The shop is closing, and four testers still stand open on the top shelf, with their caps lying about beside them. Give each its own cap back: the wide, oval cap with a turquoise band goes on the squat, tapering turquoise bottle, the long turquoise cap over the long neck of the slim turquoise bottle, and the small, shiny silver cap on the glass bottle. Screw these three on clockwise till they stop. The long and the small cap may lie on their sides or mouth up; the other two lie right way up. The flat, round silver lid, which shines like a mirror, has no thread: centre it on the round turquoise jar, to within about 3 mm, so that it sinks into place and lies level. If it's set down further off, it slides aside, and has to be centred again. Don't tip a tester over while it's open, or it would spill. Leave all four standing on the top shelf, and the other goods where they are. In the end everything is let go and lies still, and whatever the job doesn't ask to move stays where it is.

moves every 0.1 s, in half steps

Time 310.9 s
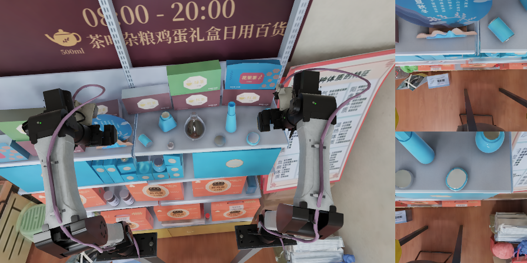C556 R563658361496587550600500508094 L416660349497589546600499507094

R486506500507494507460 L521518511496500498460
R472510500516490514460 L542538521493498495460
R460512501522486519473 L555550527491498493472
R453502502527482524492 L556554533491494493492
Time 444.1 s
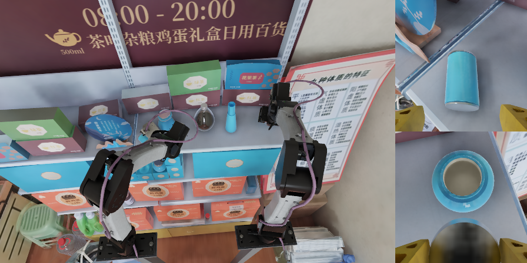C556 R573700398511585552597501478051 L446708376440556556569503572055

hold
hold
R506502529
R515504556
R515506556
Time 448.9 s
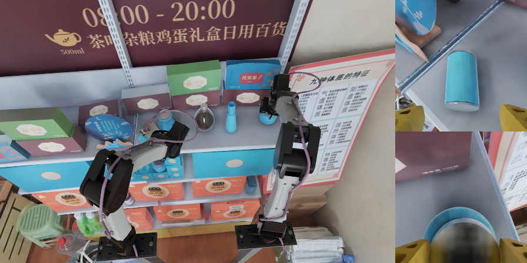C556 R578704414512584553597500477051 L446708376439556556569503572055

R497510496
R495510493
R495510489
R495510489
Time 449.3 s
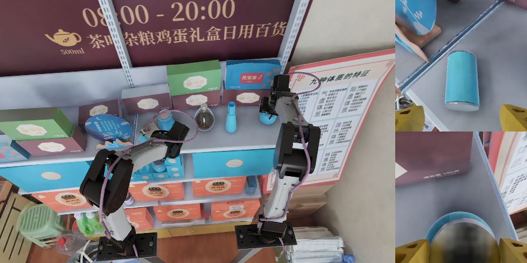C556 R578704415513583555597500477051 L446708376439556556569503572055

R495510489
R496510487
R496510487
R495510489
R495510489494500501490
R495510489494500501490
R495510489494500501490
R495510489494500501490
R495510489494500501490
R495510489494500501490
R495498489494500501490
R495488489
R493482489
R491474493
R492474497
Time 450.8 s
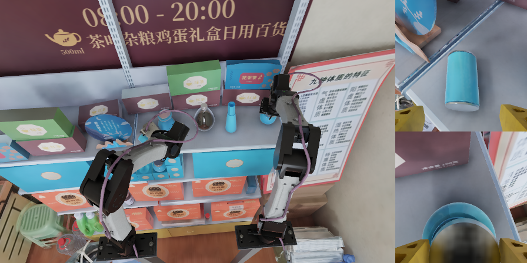C556 R578704412512585551597500477051 L446708376439556556569503572055

R494474503
R495480509506500499490
R495486509506500499490
R495492511506500499490
R495498511508500499490
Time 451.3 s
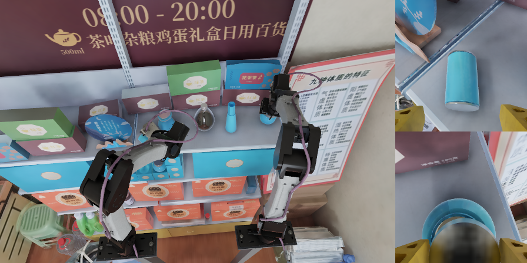C556 R578704412512586550597500477051 L446708376439556556569503572055

R495498511508500499490
R495502507
R493510505
R494510503
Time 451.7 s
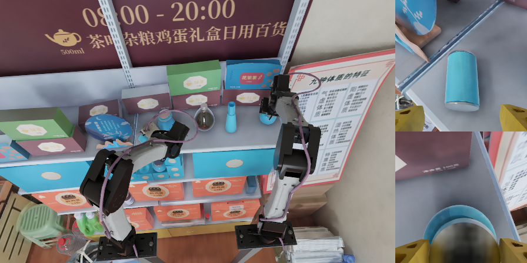C556 R578704413512584554597500477051 L446708376439556556569503572055

R494510501
R494510497
R492510497
R493510495
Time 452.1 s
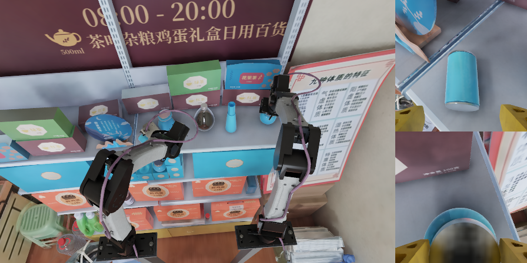C556 R578704414512583554597500477051 L446708376439556556569503572055

R493510495
R493510495
R493510495
R493510495
R493510495
R493510495
R493510495
R493510495
R493510495
R492500497
R494490499
R494490499
R494490501
R495490507
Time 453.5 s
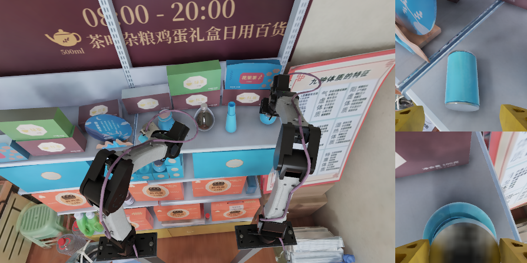C556 R577704412512585552597500477051 L446708376439556556569503572055

R495490509
R497490512
R498490512
R501490510
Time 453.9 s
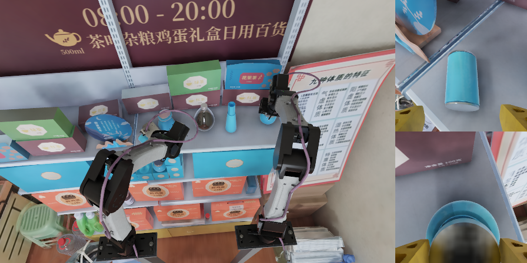C556 R577704412512585551597500477051 L446708376439556556569503572055

R501490510
R501490508
R501490508
R501490506
R501492506
R501492506
R501492506
R501492506
R501492506
R501492506
R501492504
R501492504
R501492504
R501492504
R501494504
R501488508
R502486512
R503486510
R501490504
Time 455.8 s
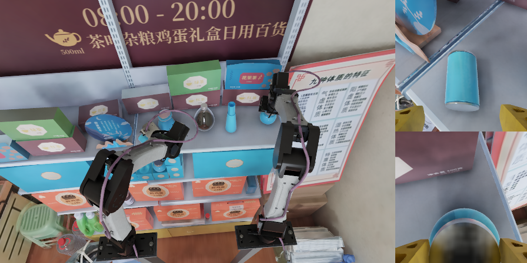C556 R577703414512584552597501477051 L446708376439556556569503572055

R502496500
R502496498
R502496500
R502496500
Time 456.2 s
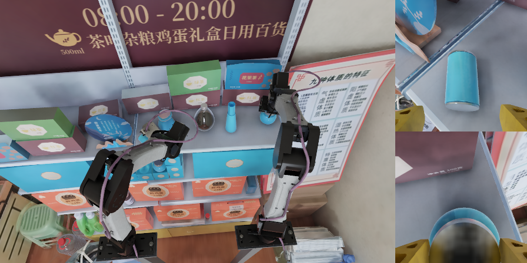C556 R577703414512585552597501477050 L446708376439556556569503572055

R502496500
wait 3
R502502498
R502508496
R501512496
R501516496
R499518496
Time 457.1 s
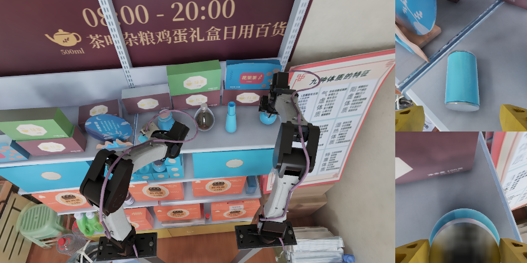C556 R577703414512584552597501477050 L446708376439556556569503572055

R501520494
R501520496
R501522496
R501518496
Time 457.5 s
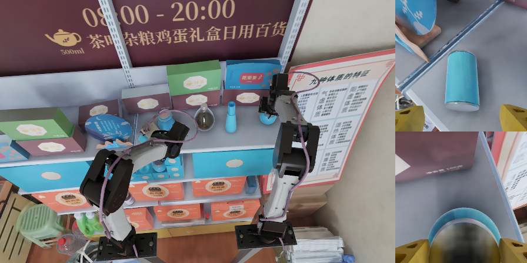C556 R577704414512584552597501477050 L446708376439556556569503572055

R501516496
R501514496
R501514496
R501514496
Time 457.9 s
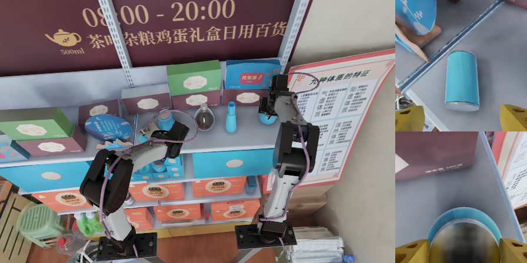C556 R577705414512584552597501477050 L446708376439556556569503572055

R500510498
R501508496
R499508494
R499508494
